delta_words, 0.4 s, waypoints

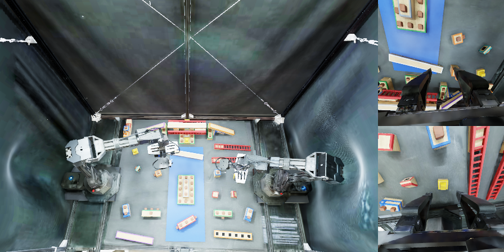R 275 1161 297, -1 100 0, 17 0 99, 55. L -119 1105 383, 4 100 -9, -99 2 -16, 53. Camera 1233, 1 89 45, 100 -1 0

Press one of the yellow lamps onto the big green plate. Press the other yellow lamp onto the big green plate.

R right 4 down 8 tipaway 0 close 1 L left 115 down 20 away 55 tipaway 3 ccw 7 tipleft 1 open 1
